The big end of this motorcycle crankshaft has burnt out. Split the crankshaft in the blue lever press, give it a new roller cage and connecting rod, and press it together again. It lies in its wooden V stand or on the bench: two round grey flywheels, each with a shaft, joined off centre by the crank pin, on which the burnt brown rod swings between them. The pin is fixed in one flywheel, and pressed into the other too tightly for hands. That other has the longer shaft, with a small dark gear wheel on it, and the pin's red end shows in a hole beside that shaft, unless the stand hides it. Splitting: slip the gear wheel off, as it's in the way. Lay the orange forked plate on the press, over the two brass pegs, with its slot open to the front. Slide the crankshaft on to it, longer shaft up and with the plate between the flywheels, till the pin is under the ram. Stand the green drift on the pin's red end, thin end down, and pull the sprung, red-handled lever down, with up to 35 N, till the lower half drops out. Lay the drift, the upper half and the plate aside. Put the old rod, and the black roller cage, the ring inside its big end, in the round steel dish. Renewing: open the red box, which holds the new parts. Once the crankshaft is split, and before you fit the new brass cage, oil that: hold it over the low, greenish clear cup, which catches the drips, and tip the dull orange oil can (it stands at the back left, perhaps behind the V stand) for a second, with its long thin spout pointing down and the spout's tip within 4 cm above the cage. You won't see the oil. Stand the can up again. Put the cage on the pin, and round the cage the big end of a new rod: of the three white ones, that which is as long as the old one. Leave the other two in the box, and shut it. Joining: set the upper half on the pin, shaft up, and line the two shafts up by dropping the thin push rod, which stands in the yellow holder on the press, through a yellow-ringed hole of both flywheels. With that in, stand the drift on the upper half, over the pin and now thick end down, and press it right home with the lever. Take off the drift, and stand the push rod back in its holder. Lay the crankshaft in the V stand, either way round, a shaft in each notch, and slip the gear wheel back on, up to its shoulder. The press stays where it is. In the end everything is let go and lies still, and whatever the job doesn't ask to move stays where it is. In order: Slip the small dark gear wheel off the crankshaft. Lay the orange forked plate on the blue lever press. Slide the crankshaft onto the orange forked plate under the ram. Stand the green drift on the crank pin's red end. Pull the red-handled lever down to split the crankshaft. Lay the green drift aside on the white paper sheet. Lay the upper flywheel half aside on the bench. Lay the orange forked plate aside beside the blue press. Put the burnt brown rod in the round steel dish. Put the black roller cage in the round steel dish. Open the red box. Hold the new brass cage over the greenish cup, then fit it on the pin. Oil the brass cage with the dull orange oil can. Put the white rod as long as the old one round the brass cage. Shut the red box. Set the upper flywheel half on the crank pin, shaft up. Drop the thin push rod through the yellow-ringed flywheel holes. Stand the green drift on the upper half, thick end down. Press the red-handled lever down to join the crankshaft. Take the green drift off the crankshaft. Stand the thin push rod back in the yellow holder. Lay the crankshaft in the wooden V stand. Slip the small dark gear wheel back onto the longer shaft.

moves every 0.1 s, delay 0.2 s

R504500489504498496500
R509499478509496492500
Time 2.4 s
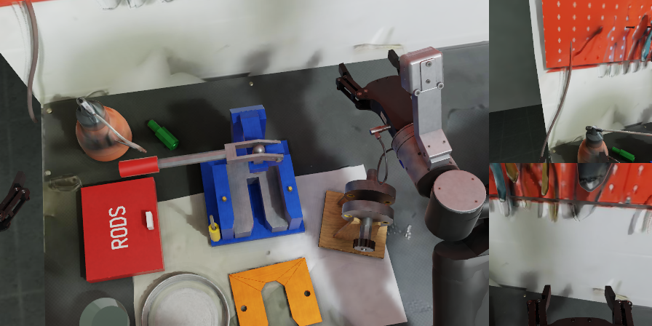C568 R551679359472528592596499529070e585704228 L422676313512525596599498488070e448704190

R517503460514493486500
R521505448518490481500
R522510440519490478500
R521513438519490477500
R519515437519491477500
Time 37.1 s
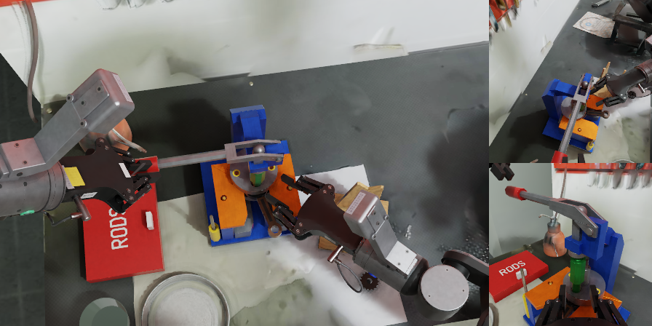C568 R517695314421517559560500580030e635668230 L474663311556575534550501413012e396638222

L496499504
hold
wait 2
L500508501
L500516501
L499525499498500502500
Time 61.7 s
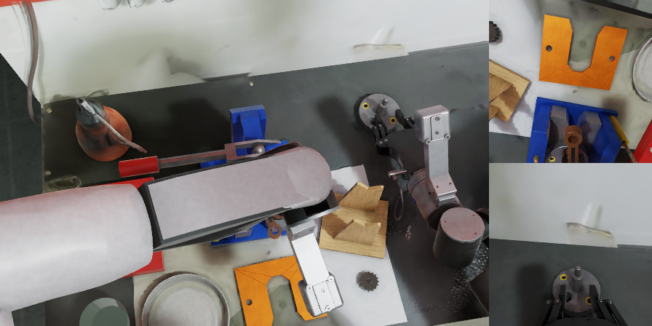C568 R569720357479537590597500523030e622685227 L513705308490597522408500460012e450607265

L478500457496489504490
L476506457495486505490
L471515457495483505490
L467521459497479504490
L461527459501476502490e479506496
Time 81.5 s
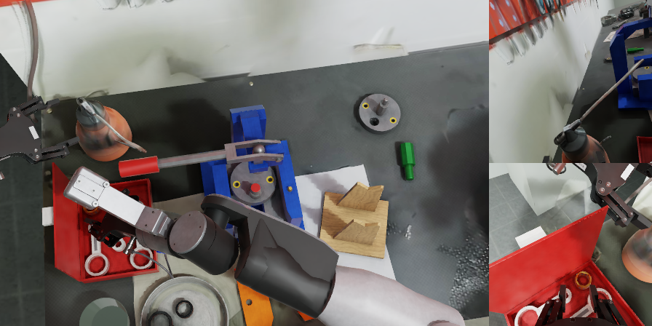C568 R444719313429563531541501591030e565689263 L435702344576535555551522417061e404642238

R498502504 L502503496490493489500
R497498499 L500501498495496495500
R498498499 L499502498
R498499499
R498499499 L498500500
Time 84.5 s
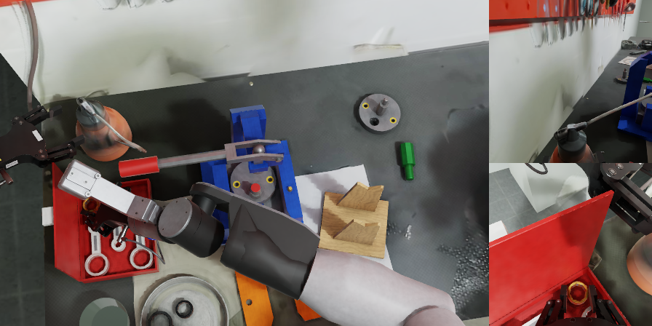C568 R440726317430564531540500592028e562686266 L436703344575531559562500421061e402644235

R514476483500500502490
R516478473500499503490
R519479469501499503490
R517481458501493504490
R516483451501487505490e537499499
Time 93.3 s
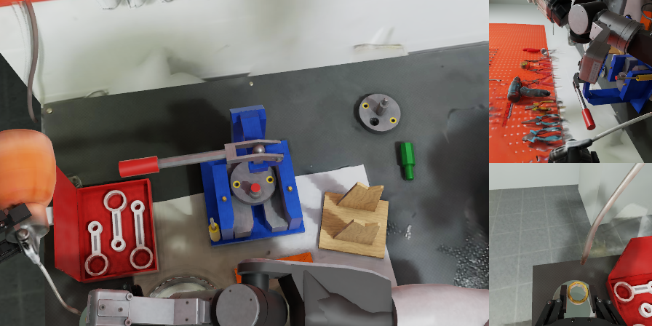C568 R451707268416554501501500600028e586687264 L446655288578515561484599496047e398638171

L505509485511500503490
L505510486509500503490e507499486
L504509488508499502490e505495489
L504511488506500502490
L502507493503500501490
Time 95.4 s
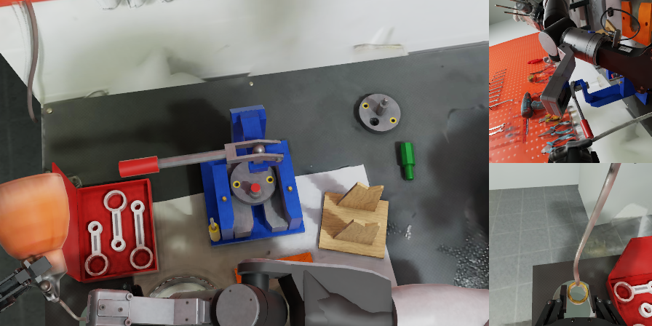C568 R451707268416554501501500600028e586687264 L449660281577508563479597513047e401639164

L488483530477499493490
L487483529477498492490
L486486527476496492490
L484488524477495492490
L483488521478494491490
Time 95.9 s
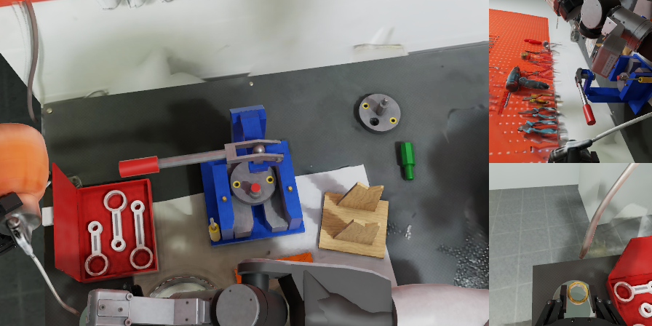C568 R451707268416554501501500600028e586687264 L442652295575521562496596472047e396635175

L483489517478493490490
L483488513478493489490
L484488509479493488490
L486486506480493488490
L488488503481493488490
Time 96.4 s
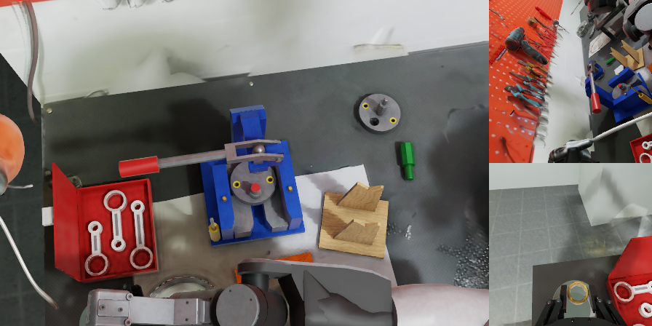C568 R451707268416554501501500600028e586687264 L433647302573532560520574435047e394633183

L489488502482493488490
L496501514487495491490
L503512528492496493490
L510530542491495492490
L512541551490493491490
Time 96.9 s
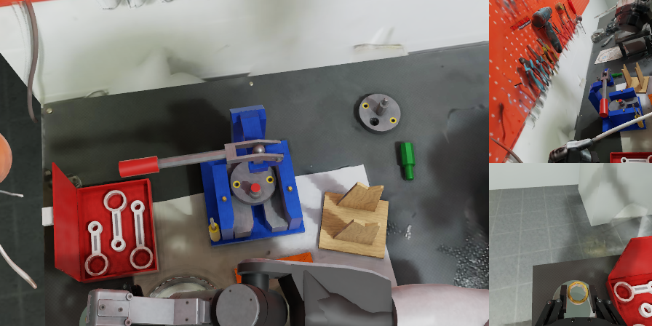C568 R451707268416554501501500600028e586687264 L429646308573535559541547422047e393634190

L516548552489493491490
L516549551489494491490e504520547
L517551548489494490490e508526547
L519552547490493489490
L521556538489496490490
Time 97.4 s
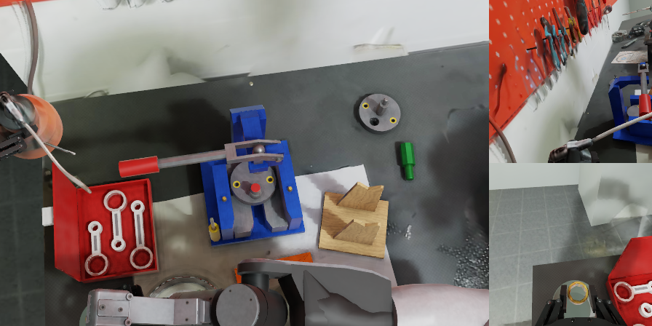C568 R451707268416554501501500600028e586687264 L435668334570533563558524422047e394639211

L522556531490499490490
L518554522492501493490
L515551515493502494490
L509541509496501496490e518526519
L505536504e514523511
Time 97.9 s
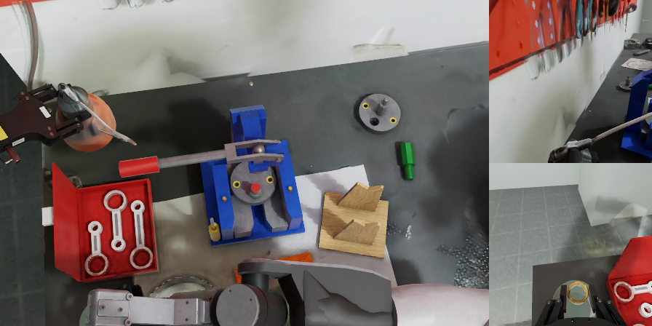C568 R451707268416554501501500600028e586687264 L443694349574533559562502422047e401650230

L502523502
L501517501
L502507500501500500514
L502502500500501500513
L502501499500501500510
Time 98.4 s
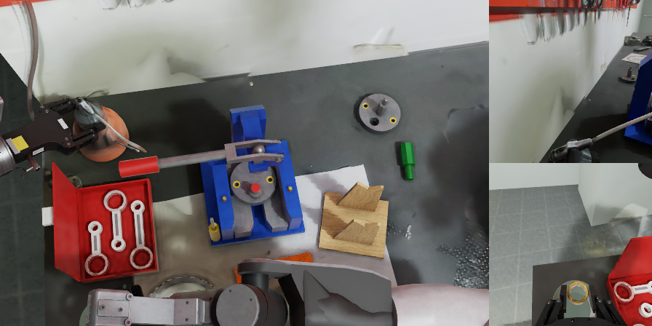C568 R451707268416554501501500600028e586687264 L444706350574533559562501422049e406657235

hold
hold
hold
hold
Re497510490
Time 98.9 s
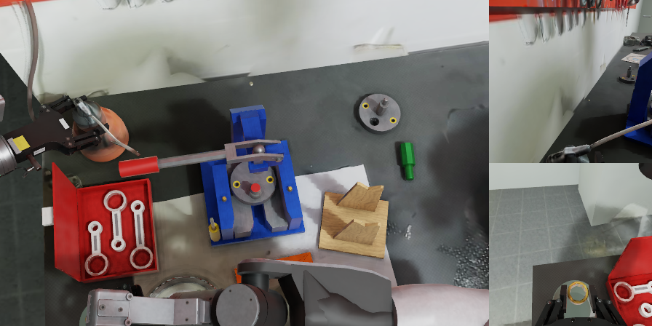C568 R451707268416554501501500600028e585689262 L444706350574533559562501421059e406657235

Re493519479
R500500498e491523472
R500500497e489522470
R499500497e487521470
R499500497e486519470
R499500498e486515472
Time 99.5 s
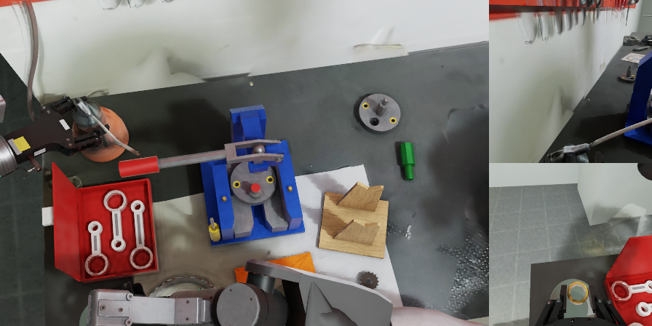C568 R452708268416555502501498600028e582696252 L445706350574533558562501421059e406658235

R499500498
R499500498
hold
hold
hold
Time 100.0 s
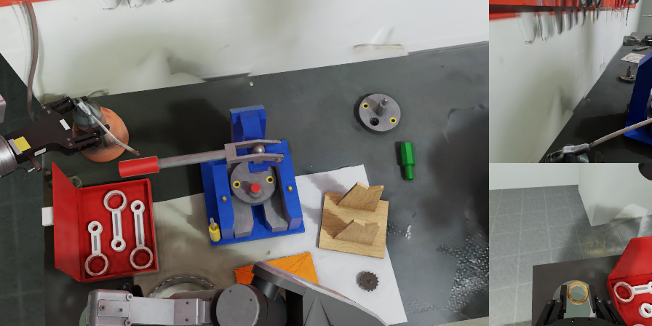C568 R451708268416554501501500600028e580701243 L445706350574533558562501421059e405657234

R514498507500503500490 L489495492
R527495514500507501490 L478490484
R544493524500512501490 L472489481
R555492529500514501490 L476490483
R560493532500513501490 L487494490
R560495533500512501490 L495498496
R560497534500509500490 L500499499
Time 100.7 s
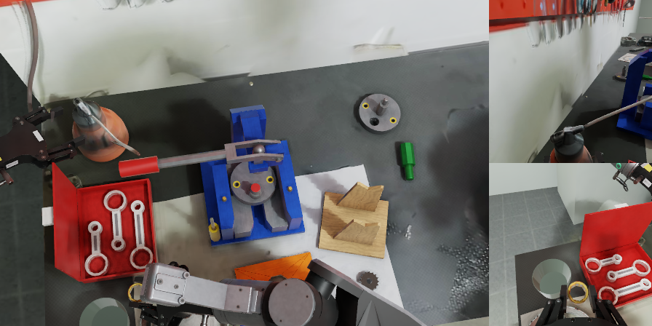C568 R473703280416552517520500598028e593700236 L435702342574533559562501421059e402655228

R559500535500506498490
R559501537501504498490
R558500537501504498490e539476499
R547504536500504496490
R535504533499502495490
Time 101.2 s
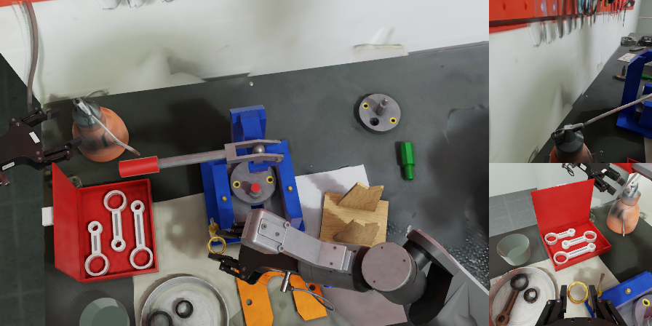C568 R501701298418551525529501596028e610693234 L435702342574533558561501421059e401655228

R518503537498498494490
R508503544499496491490
R502501539500497492490
R500499530500497494490
R498499515499498497490
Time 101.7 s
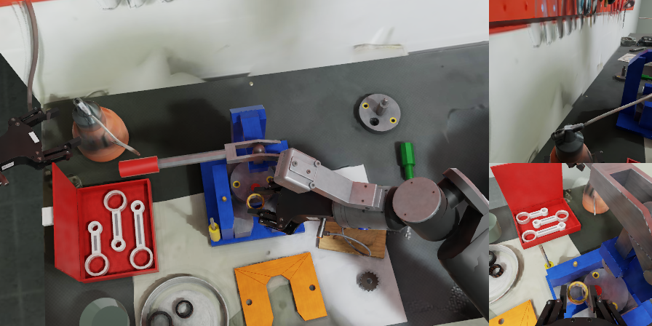C568 R510704315424562521527500596028e614686244 L435702342574533558562501421059e401654228

R499498507
hold
hold
hold
R500503499500501500490
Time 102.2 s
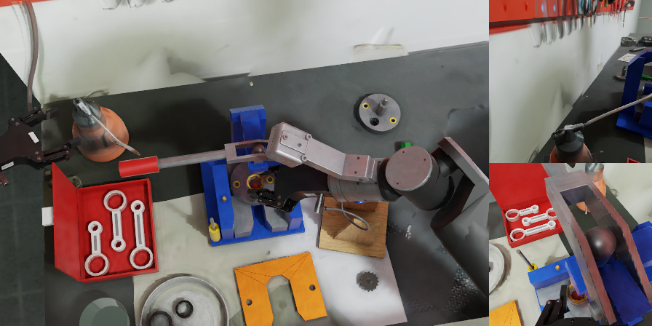C568 R509704319426564519525500597028e613683251 L435702342574533558562501421059e401654228

R501506499500502500490
R500507498
R500506499
R500509500
R500513500
R500516499
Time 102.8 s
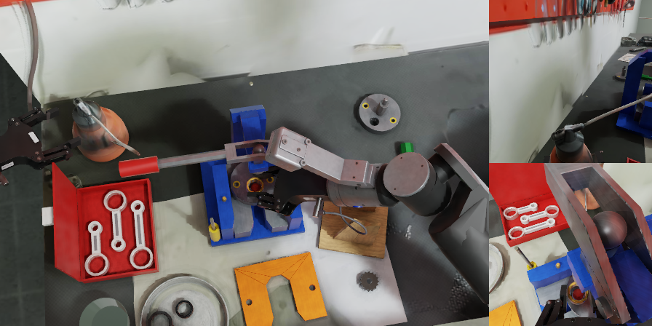C568 R509707319426564521527500596028e613684249 L435702342574533558562501421059e401654228

R500516500
R501511500
R501505499
R500501500
hold
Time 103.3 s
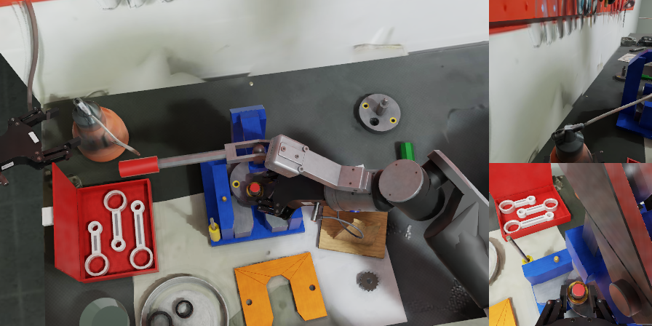C568 R509712319426564520527500596028e612685248 L435702342574533558562501421059e401654228

hold
R500500500500500500514 L501489500500503505461
R500500500500500500508 L501477501499506510461
R500500500500500500505 L502465504501509513474
L503464503501510515493
R503488499 L510476494504513516500
